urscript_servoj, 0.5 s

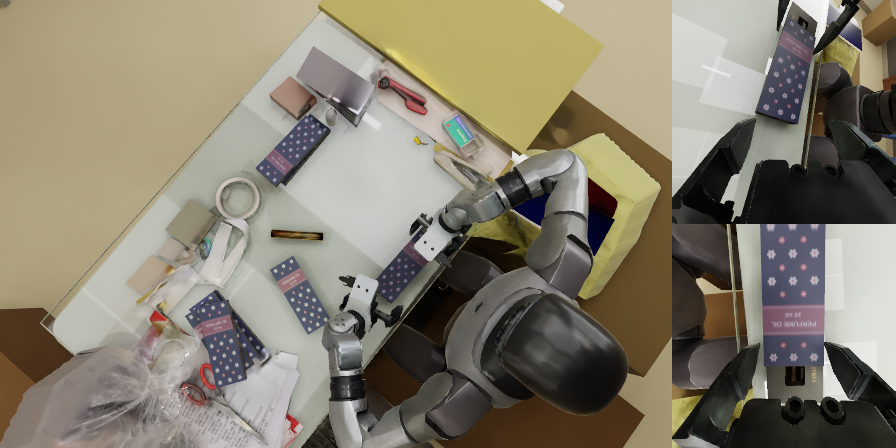R joints -36 -61 65 -29 26 44 24, 160 -91 19, 2 42 -91, 100 -7 -1, 72. L joints -28 56 -40 -18 -34 49 -52, 163 66 50, -21 -65 -73, -90 -17 41, 81. Camera 239 115 1131, 9 -10 -99, -78 -63 -1
servoj([-0.6235, -1.0580, 1.1341, -0.5001, 0.4543, 0.7655, 0.4184]) # right
rq_move(30) # right
servoj([-0.4884, 0.9775, -0.7063, -0.3164, -0.5847, 0.8498, -0.9092]) # left
rq_move(0) # left

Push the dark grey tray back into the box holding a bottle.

servoj([-0.5034, -1.3273, 1.1227, -0.3408, 0.3946, 0.3421, 0.5211]) # right
rq_move(44) # right
servoj([-0.5370, 0.9739, -0.8474, -0.4503, -0.3763, 0.8342, -0.7945]) # left
